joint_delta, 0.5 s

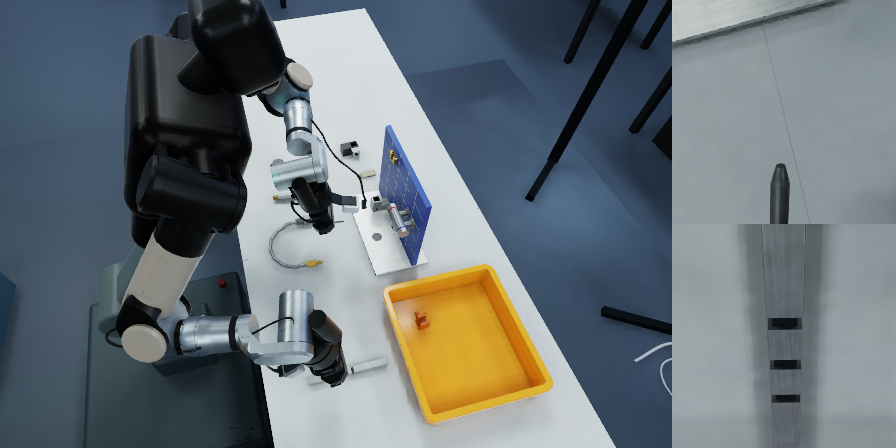R joints 14 -16 -27 -128 -36 81 77, 184 -386 101, 31 0 -95, 1 100 0, 36. L joints -73 26 -80 -107 36 93 3, 259 3 93, 27 6 -96, -25 -96 -13, 11. Camera 92 -727 1114, 15 57 -81, 97 -26 0

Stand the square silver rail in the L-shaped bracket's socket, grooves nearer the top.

R500500500500500500500501 L425608337414377463663489
